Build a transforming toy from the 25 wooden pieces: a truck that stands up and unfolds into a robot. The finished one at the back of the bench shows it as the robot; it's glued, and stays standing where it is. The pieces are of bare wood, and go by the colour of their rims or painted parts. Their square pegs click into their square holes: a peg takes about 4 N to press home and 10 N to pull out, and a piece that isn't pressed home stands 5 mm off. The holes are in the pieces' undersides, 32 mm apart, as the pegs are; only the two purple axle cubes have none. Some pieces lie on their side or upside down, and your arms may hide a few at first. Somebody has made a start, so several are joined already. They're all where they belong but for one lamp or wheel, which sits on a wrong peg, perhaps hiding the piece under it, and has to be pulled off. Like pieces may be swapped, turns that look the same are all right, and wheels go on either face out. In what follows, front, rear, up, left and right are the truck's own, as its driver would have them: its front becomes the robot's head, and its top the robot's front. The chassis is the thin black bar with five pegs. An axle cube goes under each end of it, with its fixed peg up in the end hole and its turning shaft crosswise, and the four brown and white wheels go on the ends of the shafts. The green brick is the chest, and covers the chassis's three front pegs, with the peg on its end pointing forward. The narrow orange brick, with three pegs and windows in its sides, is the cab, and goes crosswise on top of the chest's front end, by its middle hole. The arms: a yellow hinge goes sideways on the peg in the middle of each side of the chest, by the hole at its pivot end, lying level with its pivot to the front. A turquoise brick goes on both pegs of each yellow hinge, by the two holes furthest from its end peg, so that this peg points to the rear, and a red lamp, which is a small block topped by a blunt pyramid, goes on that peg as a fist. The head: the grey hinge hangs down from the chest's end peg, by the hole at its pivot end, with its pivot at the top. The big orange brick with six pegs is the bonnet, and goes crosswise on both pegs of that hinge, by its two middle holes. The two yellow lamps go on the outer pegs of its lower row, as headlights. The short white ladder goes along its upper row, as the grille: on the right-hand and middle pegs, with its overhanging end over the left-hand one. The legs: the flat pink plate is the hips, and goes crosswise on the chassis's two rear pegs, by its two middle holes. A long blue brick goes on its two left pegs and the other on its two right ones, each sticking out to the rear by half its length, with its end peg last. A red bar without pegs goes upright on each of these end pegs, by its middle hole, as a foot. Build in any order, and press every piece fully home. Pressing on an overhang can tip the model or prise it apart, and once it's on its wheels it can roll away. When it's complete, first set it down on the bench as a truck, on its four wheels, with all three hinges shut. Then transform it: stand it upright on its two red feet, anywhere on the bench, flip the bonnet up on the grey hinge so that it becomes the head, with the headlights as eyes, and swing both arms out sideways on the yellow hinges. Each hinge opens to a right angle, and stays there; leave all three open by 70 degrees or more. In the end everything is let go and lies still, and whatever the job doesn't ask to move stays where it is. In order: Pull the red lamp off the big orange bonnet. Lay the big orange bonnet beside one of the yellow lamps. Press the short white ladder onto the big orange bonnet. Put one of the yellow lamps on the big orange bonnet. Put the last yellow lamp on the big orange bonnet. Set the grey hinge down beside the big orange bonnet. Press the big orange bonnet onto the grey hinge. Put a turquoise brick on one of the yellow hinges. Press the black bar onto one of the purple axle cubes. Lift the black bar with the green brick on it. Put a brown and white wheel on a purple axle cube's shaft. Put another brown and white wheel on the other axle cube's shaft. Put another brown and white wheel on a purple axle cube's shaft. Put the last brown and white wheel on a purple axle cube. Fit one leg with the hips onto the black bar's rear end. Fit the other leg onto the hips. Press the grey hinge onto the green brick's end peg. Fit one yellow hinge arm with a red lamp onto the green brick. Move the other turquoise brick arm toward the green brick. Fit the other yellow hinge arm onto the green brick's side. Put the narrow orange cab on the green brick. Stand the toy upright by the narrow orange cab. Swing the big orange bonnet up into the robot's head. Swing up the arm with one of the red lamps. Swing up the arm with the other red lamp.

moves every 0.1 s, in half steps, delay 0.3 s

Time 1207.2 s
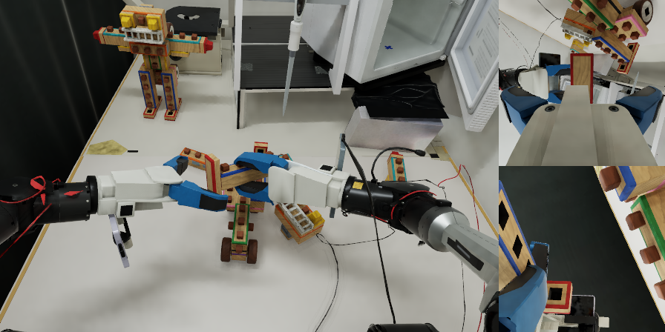C548 R500623356415526545507592462040 L491623350587535535453537580029

R485492478501490502490 L500500503
R490494485501492502490 L500498503503500500490
R494496489501494502490
R494496489501494502490
R497498492 L497498502
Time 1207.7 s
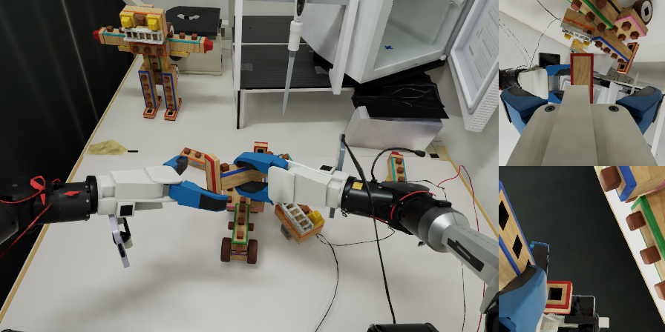C548 R500623356415526546507592462040 L491623350587535535453536580029

R499498496500496500490
R502500499500498500490 L497502502
R504502502
R508504507500500500490
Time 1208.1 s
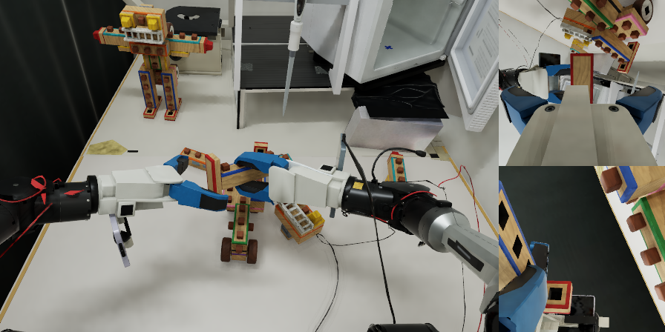C548 R500623356415525546507592462040 L491623350587535535453536581029

R508504507 L496502501
R506504508 L497502502
R506504508 L497504502
R506506508 L495504504
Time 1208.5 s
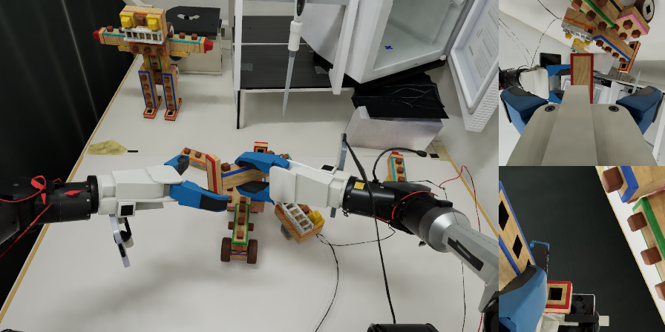C548 R500622356414525545507592463040 L492623349587534535454536581029

R506506508 L495504504
R506506508 L497504502
R506504508 L495504504
R505504509 L495502504
R505504509 L497502502
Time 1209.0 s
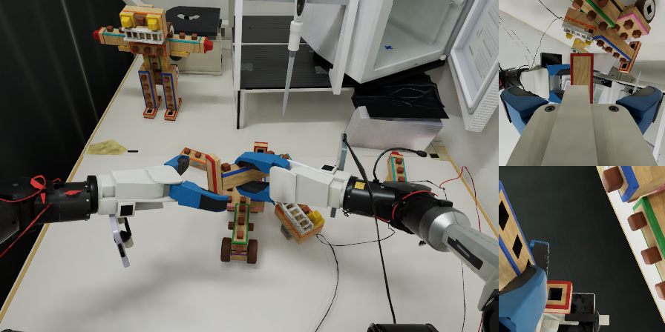C548 R500622355414525545507593463040 L492623349587534534454536581029

R505502506 L497502502
R505502506 L497502502
R505502506 L497500502
R505502506
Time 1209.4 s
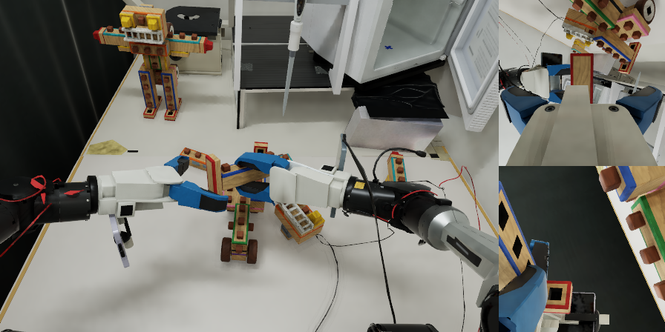C548 R500623355414525544507592462040 L492623349587534534454536581029

R505502506
R505502506
R505502506
R504502505
R505502506
R505502506
R504502505
R502502506
R501502504500502497521
R497500502500502497521
R506492482499502498518
R510482451 L511494489
R529470457504502502500 L514492486
R541466468504508502500 L513492487
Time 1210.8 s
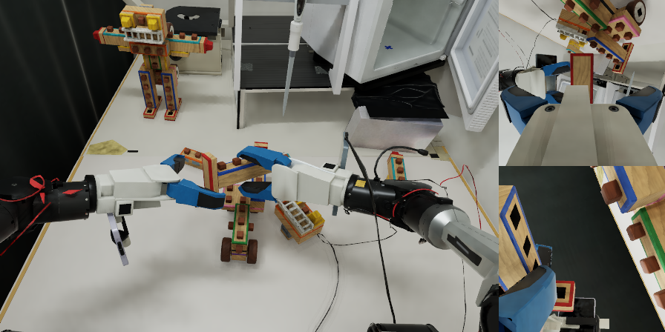C548 R501623357415526546507592462058 L490624351586536537451535580029

R533472477504506502500 L510492490
R532480495501508504500 L500486503508502501490
R533482512501510504500 L490480516517498505490
R538478526502514503500 L480476526525496506490
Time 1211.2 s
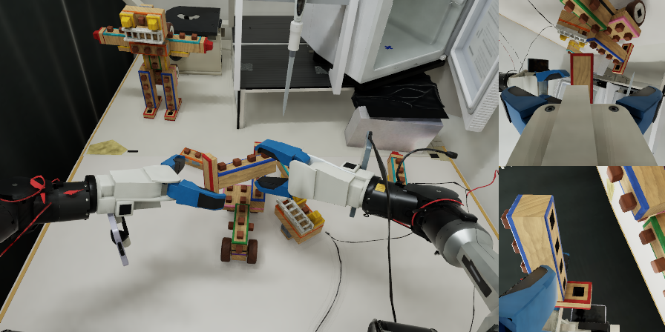C548 R509618357420525554505593464060 L490624351586536537451535580029

R518482514502506503500 L481478525522496505490
R515498519495502507500 L473474537527494509490
R519512531486500508500 L465466546534494511490
R514510524488498507500 L467468542530494509490
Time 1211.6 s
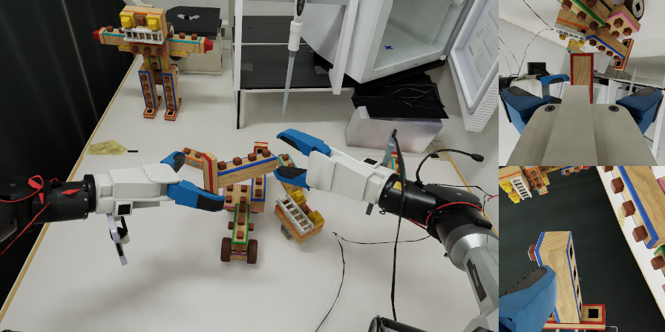C548 R520615363427524565499594465060 L489623351586535538452529583029

R473520511488490507500 L470470539533496512490
R435532498488480507500 L473472537535500516490
R438526493491482505500 L476474537540502519490
R458512492495488504500 L477476536542504521490
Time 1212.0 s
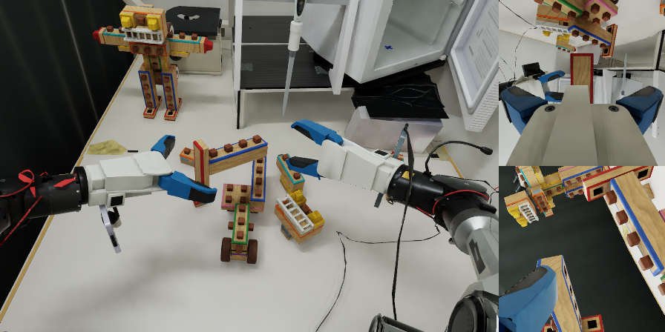C548 R526616370431525567495592460060 L485620357583534545449513585029

R475500491500492503500 L483482534543506522490
R479498489501492502500 L485484532541506523490
R479496489501492502500 L488486530540508522490
R479496489501492502500 L488488530540508522490
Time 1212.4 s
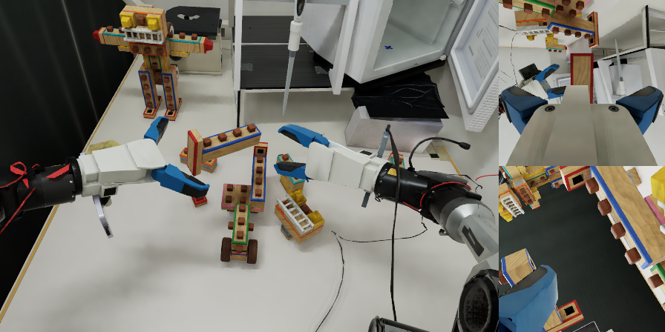C548 R520620370427527562495589455060 L481617361580532550451489586029

R484498490501494502500 L488490530540508522490
R489498493 L489490529539508523490
R492498493 L488490527539508523490
R495500494 L488490527539510523490
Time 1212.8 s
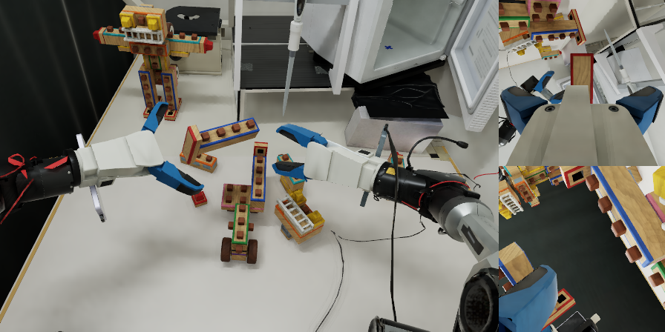C548 R519620370426527561496589455060 L480615365579531553459463583029

R496500495 L493494526539510523490
R498500497 L496496524539510523490
R498500497 L499500521537512522490
R498500497 L502502522536514523490
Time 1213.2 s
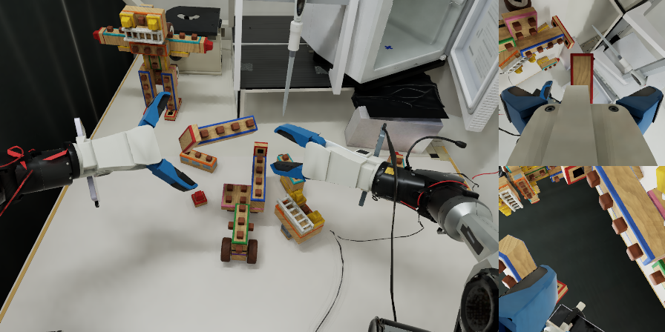C548 R518620370425527561496590456060 L479615368578530555471440574029

L514506514534516521490
L520508510529518518490
L519508505521514514490
L520506502516512510490
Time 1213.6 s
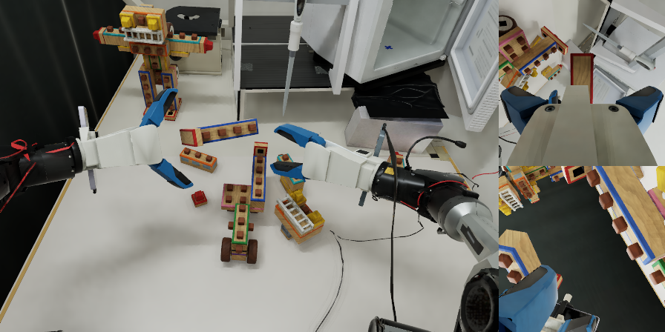C548 R518620370425527560496590456060 L479616370578529555486422561029

L518504501512510506490
L517506502511510504490
L515506503509510505490
L517504502509510505490
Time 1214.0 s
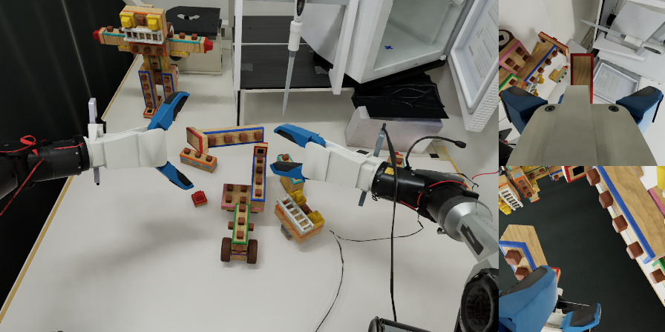C548 R518620370425526560496590456060 L482618370580529552498414551029

L516502500508508504490
L513502500505506503490
L507500502
L504498505
